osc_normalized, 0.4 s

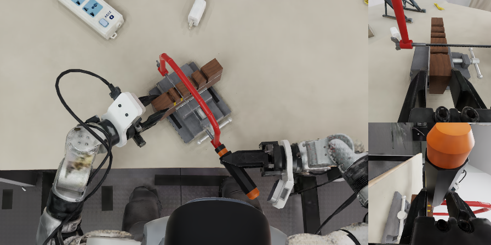R 175 -37 102, -10 99 -1, 0 1 100, 24. L 273 94 93, 58 -72 -39, -78 -63 1, 26. Camera 59 37 934, 21 1 -98, 6 -100 0

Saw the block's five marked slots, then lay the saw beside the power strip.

[0.236, 0.183, -0.024, 0.005, 0.002, -0.001, 1.00, 0.000, 0.000, 0.000, 0.000, 0.000, 0.000, 1.00]
